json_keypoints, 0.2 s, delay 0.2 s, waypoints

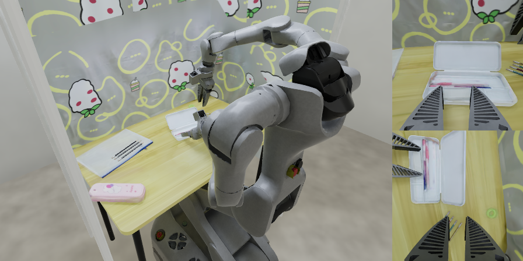R 652 -255 114, 19 -3 -98, 97 -15 19, 37. L 568 -88 22, 82 -10 -56, -12 -99 0, 64. Camera -276 568 765, 63 -53 -56, -64 -77 0
{"right": {"points": [629.5, -251.7, 232.0, 624.3, -250.9, 108.8, 679.1, -259.5, 119.4]}, "left": {"points": [470.1, -75.6, 89.6, 563.2, -129.4, 21.9, 573.6, -46.1, 22.0]}}

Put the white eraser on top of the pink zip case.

{"right": {"points": [629.2, -252.4, 231.9, 623.7, -250.8, 108.7, 679.1, -260.1, 119.3]}, "left": {"points": [470.2, -75.3, 90.7, 563.9, -125.1, 23.4, 573.7, -51.4, 23.6]}}
